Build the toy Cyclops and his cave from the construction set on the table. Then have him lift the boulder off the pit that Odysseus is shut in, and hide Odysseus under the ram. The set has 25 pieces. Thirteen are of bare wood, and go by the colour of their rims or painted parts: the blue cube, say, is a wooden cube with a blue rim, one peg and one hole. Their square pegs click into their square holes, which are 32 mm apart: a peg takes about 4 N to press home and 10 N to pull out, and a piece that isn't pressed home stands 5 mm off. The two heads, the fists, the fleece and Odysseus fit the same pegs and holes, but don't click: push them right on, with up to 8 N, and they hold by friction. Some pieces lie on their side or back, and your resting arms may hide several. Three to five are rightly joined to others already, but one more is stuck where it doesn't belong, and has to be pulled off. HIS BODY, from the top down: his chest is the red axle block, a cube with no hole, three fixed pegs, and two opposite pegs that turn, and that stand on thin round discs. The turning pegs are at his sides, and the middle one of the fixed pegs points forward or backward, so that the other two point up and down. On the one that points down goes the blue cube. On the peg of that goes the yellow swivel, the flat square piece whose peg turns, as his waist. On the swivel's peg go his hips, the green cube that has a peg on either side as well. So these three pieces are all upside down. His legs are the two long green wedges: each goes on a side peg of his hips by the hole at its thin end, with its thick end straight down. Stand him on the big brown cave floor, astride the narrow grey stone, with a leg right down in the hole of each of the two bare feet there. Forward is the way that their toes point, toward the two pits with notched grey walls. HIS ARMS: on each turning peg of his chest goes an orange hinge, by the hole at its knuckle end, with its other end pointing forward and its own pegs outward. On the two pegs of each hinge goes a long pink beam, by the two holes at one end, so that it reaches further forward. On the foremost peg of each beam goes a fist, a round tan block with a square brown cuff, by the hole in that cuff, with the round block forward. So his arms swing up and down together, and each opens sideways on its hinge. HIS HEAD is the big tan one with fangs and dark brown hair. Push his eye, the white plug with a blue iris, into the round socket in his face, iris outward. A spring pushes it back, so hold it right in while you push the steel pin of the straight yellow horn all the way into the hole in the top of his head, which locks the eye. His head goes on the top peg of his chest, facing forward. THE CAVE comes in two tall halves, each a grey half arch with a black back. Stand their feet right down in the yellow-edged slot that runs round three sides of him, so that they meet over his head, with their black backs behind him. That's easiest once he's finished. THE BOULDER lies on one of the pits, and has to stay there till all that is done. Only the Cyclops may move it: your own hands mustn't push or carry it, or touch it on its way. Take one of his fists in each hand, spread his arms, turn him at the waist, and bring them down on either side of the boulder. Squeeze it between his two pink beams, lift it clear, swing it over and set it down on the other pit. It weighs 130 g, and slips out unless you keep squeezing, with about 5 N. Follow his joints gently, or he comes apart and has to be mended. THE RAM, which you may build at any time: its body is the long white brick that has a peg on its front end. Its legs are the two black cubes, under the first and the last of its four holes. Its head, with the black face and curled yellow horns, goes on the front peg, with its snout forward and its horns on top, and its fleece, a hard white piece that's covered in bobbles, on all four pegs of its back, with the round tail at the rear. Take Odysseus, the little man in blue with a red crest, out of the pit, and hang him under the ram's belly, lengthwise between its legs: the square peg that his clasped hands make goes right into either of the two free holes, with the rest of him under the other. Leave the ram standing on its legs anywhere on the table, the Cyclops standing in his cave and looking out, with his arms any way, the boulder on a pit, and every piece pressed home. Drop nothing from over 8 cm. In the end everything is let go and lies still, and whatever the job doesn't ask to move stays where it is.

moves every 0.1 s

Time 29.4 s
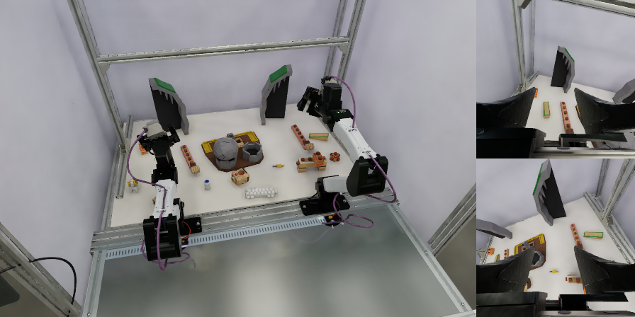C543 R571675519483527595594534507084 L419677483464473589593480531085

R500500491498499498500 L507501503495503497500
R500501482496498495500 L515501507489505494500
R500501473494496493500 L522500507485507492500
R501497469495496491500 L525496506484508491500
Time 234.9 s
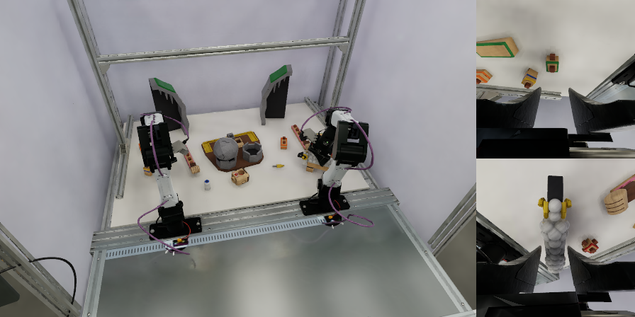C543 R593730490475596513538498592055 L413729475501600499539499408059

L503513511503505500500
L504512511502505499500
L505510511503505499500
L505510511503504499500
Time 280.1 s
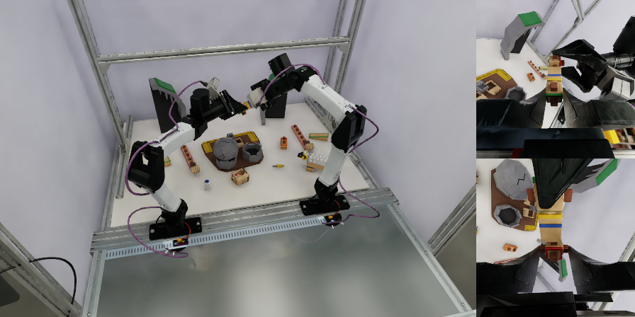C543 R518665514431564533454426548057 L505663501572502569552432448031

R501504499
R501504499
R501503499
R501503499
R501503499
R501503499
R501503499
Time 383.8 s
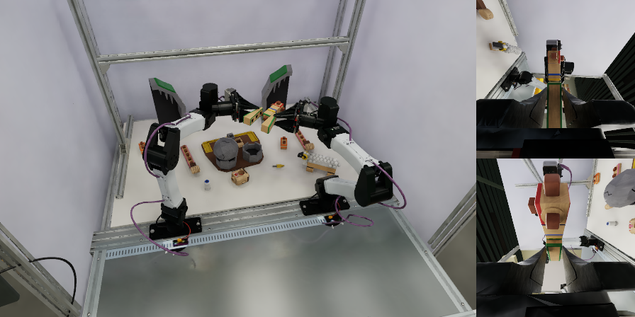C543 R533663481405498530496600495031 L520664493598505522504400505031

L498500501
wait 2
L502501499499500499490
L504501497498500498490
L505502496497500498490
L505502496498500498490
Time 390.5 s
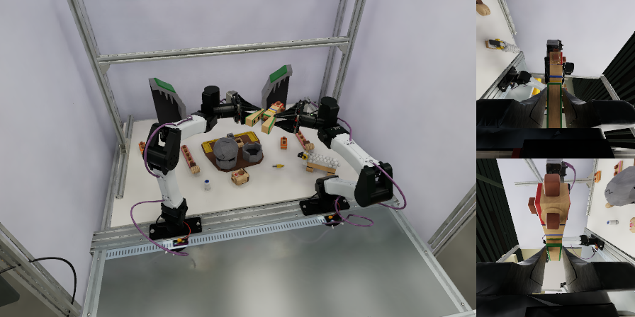C543 R533663480404497529496600496031 L522665492598503522502400507031

R500500503 L492497504
R499500503 L492497505
R500501503 L492497505
R500500503 L492497505
R500500503 L492497505
R500500503 L492497505
R500500503 L493497503
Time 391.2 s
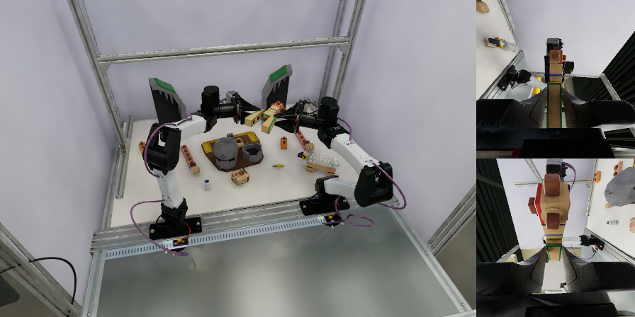C543 R533663480405497530496600496031 L522665491598503520502400507031

R500501503 L494497504
L496498506
L497499506500497500490
L497499506500497500490
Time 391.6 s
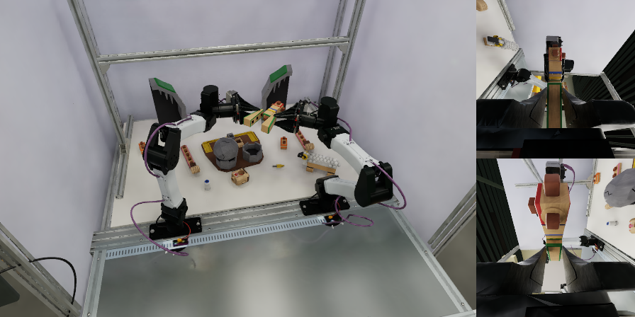C543 R533663481405498530496600495031 L521665491598503519501400507031

L497499506500497500490
L497499507500497500490
L497499507500497500490
L497499507500497500490
L497499506500497500490
L497499506500497500490
L498499506500497500490
L498499506500497500490
L498499506500497500490
L498499506500497500490
L498499506500497500490
L498499506500497500490
L498499505
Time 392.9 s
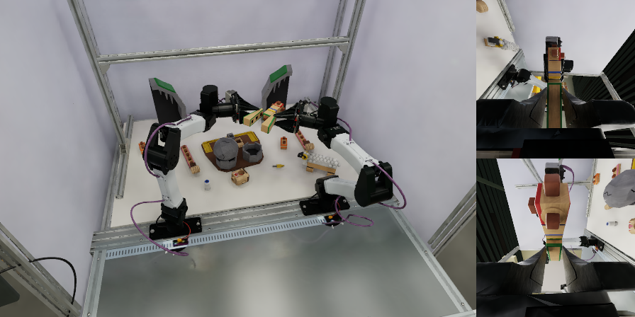C543 R533663481405498531496600495031 L521665491598503519501400507031

L499500504
L500500503
L500500502
hold
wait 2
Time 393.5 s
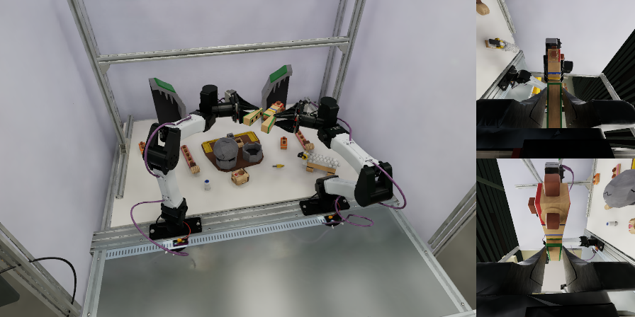C543 R533663481405498531496600495031 L520664492598503520501400507031

L502501502
L504501502499500499490
L504501502
L503501501
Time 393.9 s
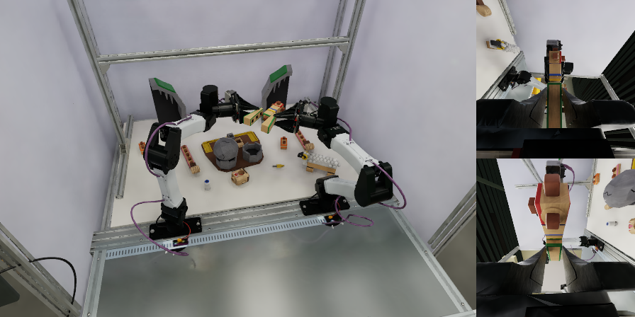C543 R533663481405498531496600495031 L521665493598503521502400508031

L503499499
L502496498
L502496498
L502496498
L502496498
L502496498
L502497498
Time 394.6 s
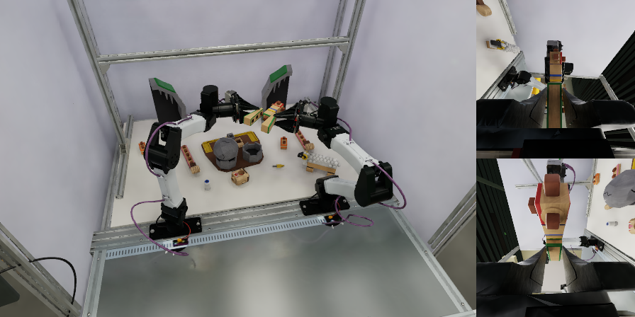C543 R533663481405498531496600495031 L521665493598503521501400508031

L502498498
L501499498
hold
hold
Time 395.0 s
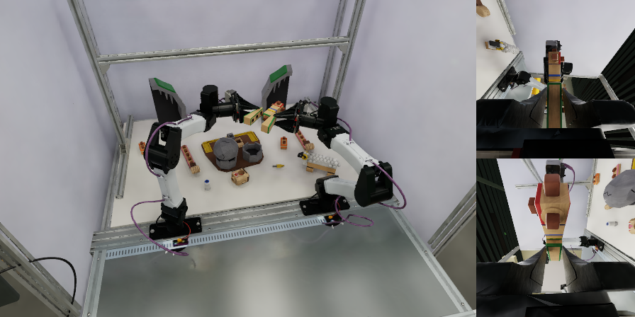C543 R533663481405498531496600495031 L521665493598502521500400508031

hold
L501499498
L502499497
L501499498
L501499498
L501499498
L501499498
L501499498
L501499498
L501499498
L501499498
L501499498
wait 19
L503500497500501500490
L505500494
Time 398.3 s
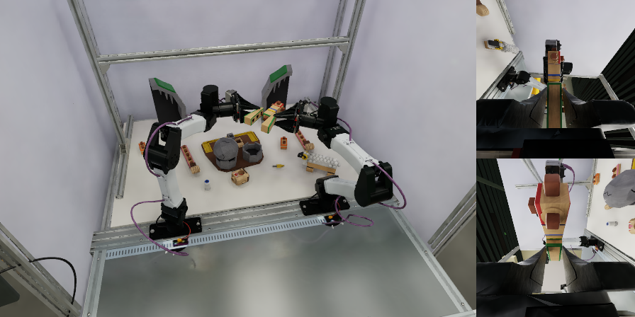C543 R533663481405498531496600495031 L521664493598502521500400508031

L507500492500503500490
L507500492
L508501491500504500490
L509501489500504500490
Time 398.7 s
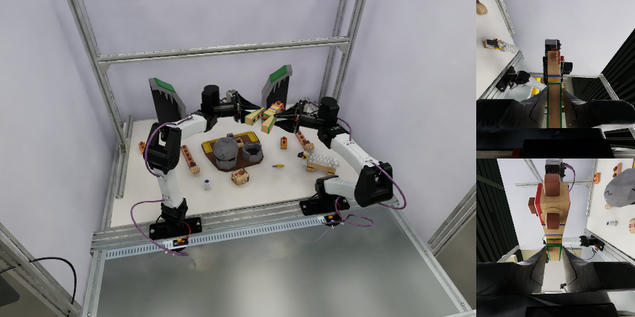C543 R533663480405497530496600496031 L522664492598502521500400507031

L510501488500505500490
R500500502 L509501488500505500490
R500500502 L509502488500505500490
R500500502 L509502488500505500490
R500500502 L509502488500505500490
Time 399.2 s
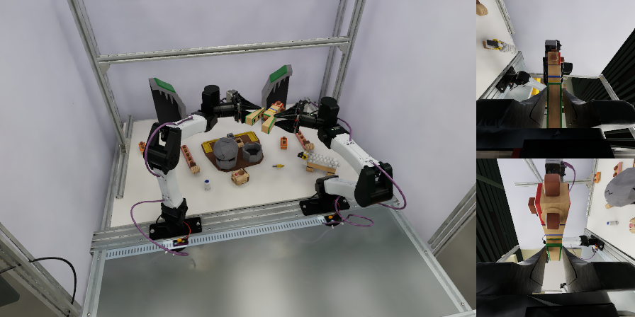C543 R533663480405497530496600496031 L522664492598502522500400507031

R500500502 L509501488500505500490
R500500503 L508502488500505500490
R500500502 L508502488500506500490
R500500502 L508502488500506500490
R499500502 L508502487500506500490
R499500502 L508501487500506500490
R500500503 L508501488500506500490
R500500503 L508502487500506500490
R500500502 L508502487500506500490
L505501491500504500490
R500500502 L502502494500504500490
R500500503 L500502496500503500490
R500500502 L500501496500503500490
R499500502 L498501498
R499500502 L496501500500502500490
R500500503 L494501502
R500500502 L492501504500501500490
R500500502 L493501503
L494502503
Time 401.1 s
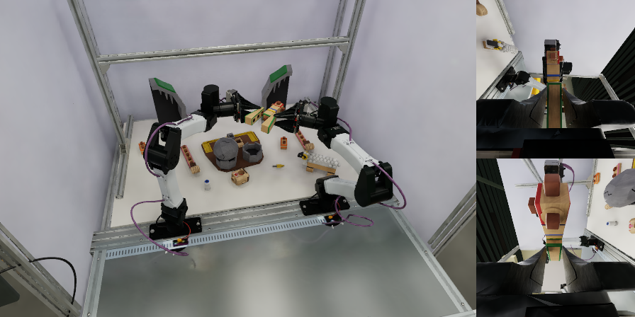C543 R533663481405498530496600495031 L522664493598502521500400507031

L495502503
L495503503
L495503503
L495503503
L495503503
L495503503
L495503504
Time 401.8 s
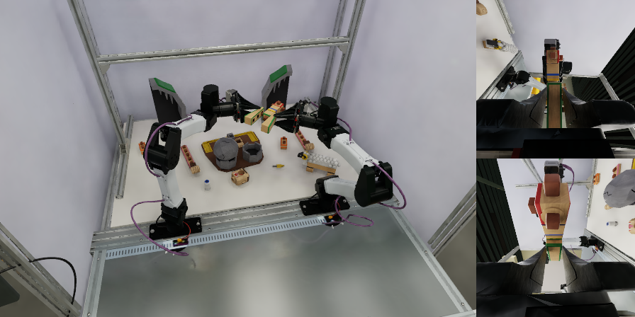C543 R533663481405498531496600495031 L521664493598502521500400507031

L496503503
L498503502
L500503501
L500503501
L500502501
L500503501
L500503501
L500503501
L500503501
L500503501
L500503502
L500503502
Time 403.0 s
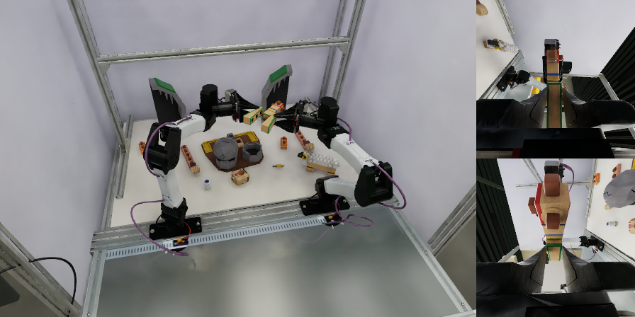C543 R533663481405498531496600495031 L520664493598502520500400507031

L500503502
L500502502
L500502502
L500502502
L500502502
L500502502
L500503502
L500502502
L501502501
L501502501
L501502501
L501502501
L501502501
L501502501
L501502501
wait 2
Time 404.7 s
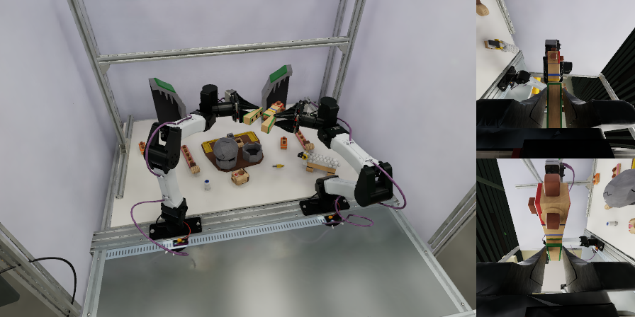C543 R533663481405498531496600495031 L520664493598502520500400507031

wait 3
L502501498500500501490
L504502496501500502490
L504502496
L504502497
L503501498
L503501498
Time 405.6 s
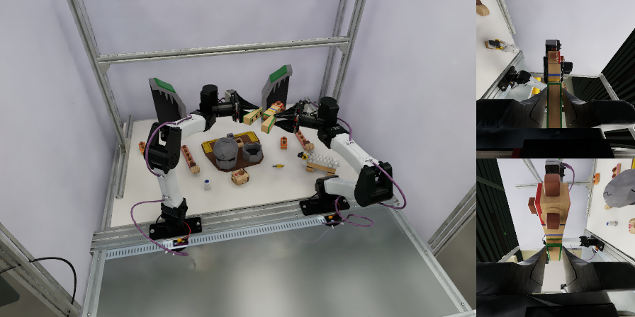C543 R533663481405498531496600495031 L520665493598502520501400507031

L502501498
L502500498
L502500498
L502500498
L503500498
L502500498
L502499498
L502499497
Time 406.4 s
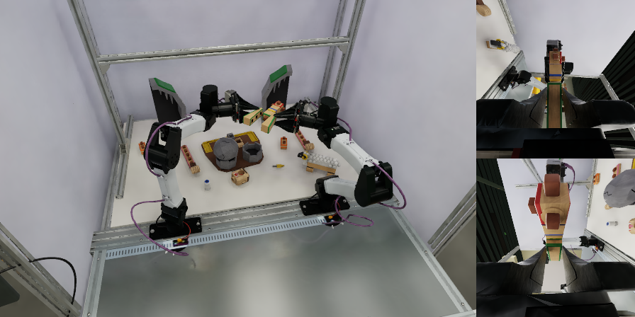C543 R533663481405498531496600495031 L520665493598503521501400508031

L502498497
L502498497
L502498497
L502498497
L502498497
L502498497
L501497498
